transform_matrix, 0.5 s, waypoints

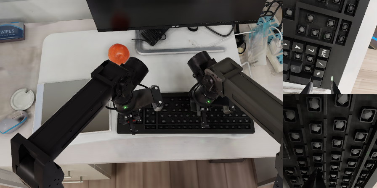R 317 -91 31, -1 23 -97, -100 2 1, 0. L 281 103 76, -5 -6 -100, -96 -27 6, 24. Camera 5 7 867, 40 7 -91, 0 -100 -8
right matrix: -0.018 -1.000 -0.005 0.317 -0.973 0.017 0.231 -0.091 -0.231 0.009 -0.973 0.031; gripper: 0.000
left matrix: 0.272 -0.961 -0.048 0.281 -0.961 -0.269 -0.060 0.103 0.044 0.063 -0.997 0.076; gripper: 0.024

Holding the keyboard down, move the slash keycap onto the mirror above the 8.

right matrix: -0.013 -1.000 -0.014 0.315 -0.968 0.009 0.249 -0.088 -0.249 0.017 -0.968 0.019
left matrix: -0.004 -0.997 -0.079 0.282 -1.000 0.003 0.016 0.098 -0.016 0.079 -0.997 0.060; gripper: 0.023
